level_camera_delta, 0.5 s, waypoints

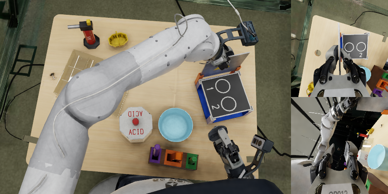R 211 836 152, -42 -40 81, -14 92 38, 32. L 258 853 382, 57 81 13, 23 0 -97, 4. Camera 1030, 0 96 29, 100 0 0

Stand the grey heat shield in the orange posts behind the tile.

R500500500500499500501 L500523498499500500496
